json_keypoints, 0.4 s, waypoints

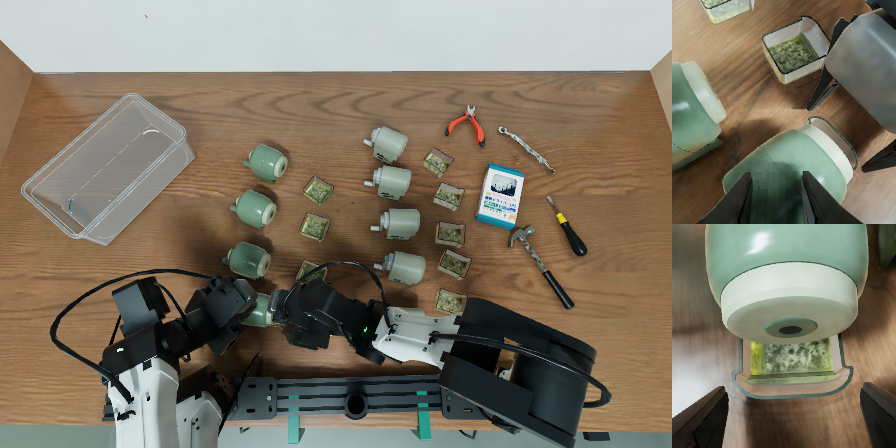R 150 130 23, 13 70 -70, 98 -18 0, 65. L 162 206 91, 45 -52 -72, -76 -66 0, 25. Camera 57 31 795, 35 1 -94, 0 -100 -1
{"right": {"points": [134.6, 46.5, 107.4, 108.3, 138.2, 23.2, 191.7, 122.6, 22.8]}, "left": {"points": [107.9, 268.2, 178.1, 145.3, 190.8, 91.4, 179.4, 220.4, 91.4]}}

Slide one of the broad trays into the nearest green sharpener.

{"right": {"points": [131.6, 21.6, 102.7, 105.5, 116.9, 23.5, 185.6, 104.1, 23.2]}, "left": {"points": [101.2, 268.7, 166.5, 132.4, 198.5, 71.6, 165.8, 229.0, 70.8]}}
